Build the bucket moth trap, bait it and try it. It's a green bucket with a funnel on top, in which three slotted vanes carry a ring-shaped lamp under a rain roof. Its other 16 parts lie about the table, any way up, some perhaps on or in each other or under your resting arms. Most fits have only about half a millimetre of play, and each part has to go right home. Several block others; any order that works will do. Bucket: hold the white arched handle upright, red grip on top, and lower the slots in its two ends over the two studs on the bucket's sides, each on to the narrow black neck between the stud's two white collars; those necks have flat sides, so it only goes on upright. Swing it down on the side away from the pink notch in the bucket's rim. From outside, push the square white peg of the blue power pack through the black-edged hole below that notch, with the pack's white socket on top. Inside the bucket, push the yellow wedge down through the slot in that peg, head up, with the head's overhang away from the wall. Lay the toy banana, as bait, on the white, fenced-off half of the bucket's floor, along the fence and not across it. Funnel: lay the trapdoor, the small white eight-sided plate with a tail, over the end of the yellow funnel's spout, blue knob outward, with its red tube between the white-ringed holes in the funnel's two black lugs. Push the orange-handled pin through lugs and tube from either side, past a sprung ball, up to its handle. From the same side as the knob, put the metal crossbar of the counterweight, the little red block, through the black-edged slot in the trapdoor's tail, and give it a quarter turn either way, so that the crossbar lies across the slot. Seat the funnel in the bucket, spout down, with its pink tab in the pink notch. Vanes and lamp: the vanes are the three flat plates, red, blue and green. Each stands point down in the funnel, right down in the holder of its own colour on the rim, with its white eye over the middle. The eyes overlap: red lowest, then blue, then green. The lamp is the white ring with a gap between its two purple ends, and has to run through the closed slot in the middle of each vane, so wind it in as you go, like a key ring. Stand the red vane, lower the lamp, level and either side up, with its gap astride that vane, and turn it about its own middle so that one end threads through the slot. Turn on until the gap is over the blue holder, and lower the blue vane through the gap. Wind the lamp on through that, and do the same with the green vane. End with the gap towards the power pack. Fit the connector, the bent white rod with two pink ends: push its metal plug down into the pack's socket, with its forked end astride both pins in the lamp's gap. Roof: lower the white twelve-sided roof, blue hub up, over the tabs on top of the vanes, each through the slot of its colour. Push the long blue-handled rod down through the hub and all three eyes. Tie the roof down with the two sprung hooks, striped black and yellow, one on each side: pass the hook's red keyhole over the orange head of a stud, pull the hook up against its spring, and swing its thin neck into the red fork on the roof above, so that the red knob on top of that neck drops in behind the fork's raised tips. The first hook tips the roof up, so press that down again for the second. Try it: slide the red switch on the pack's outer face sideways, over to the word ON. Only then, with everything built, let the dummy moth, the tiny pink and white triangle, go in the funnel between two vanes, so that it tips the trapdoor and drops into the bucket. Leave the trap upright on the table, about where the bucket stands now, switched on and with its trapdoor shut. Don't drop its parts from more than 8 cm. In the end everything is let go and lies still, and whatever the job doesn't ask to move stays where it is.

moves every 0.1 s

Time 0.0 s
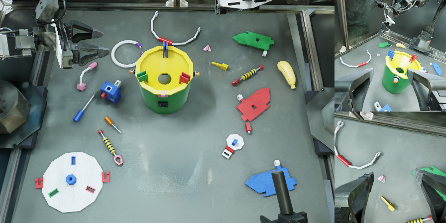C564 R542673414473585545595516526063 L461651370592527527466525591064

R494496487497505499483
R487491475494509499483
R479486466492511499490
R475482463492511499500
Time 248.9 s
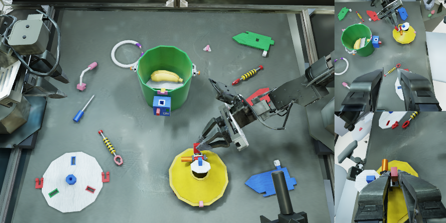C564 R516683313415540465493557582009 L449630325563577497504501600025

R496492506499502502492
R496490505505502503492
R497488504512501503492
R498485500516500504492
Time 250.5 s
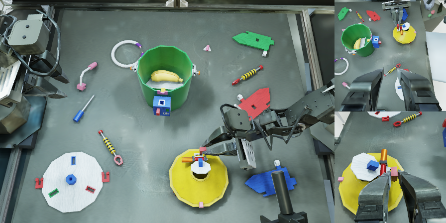C564 R520683311416553489489502599009 L449630325563577497504501600025

R488482501499503505492
R488482501498503505492
R488482501497503506492
R488482500497503506492
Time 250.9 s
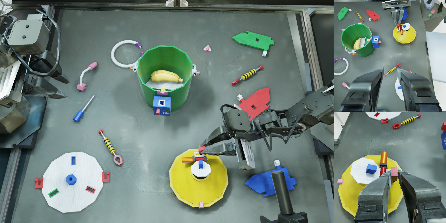C564 R518681311415551491490501599009 L449630325563577497504501600025

R491487501498502504492
R494491500498501502492
R497495501
R499499502
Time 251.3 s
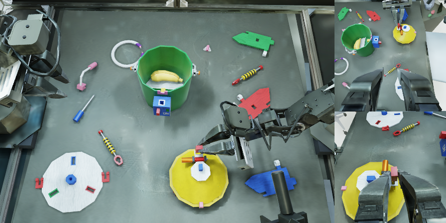C564 R517679310413549490490503599009 L449630325563577497504501600025

R499500502
hold
R500501502
hold
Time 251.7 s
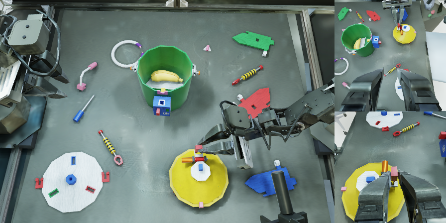C564 R517678311413548490491503600009 L449630325563577497504501600025

hold
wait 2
R501501499501501500492
R502502498502501499492
R502501498
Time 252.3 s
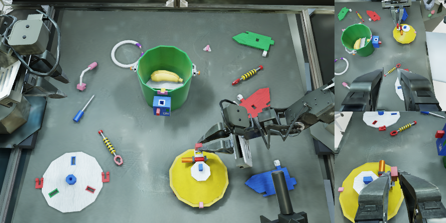C564 R517679312413549493493502600009 L449630325563577497504501600025

R502501494
R501500493501499499492
R501499495
R501499495
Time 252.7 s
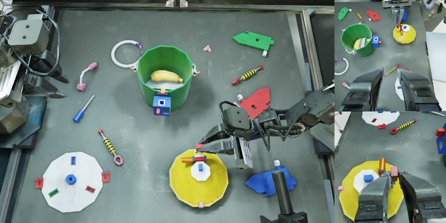C564 R517679312414550494494502600009 L449630325563577497504501600025

R500499495
R500498495
R500499496
R500499498
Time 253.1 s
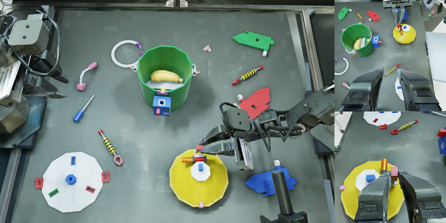C564 R517679311414550493493501600009 L449630325563577497504501600025

hold
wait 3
R500501500
hold
R500502501
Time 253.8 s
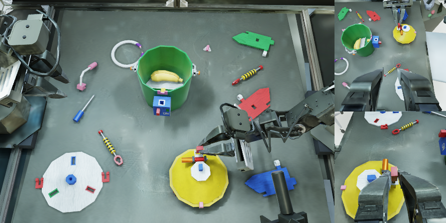C564 R517679310414550493492501600009 L449630325563577497504501600025

R499502501
R500503502
R500503502
R500504503
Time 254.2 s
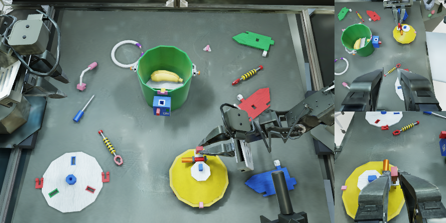C564 R517678310414550492491501600009 L449630325563577497504501600025

R500505503
R500505502
R501505503
R501504503
